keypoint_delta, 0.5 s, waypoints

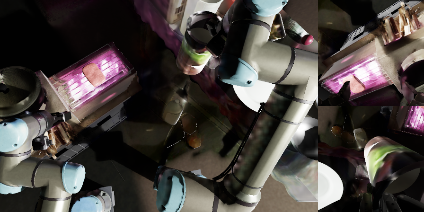R 234 536 423, 8 92 38, -75 -19 63, 13. L -347 789 242, -7 89 45, -99 0 -14, 87. Camera 1214, 7 94 34, 100 -8 0

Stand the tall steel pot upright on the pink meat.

R342580549453497515464502483
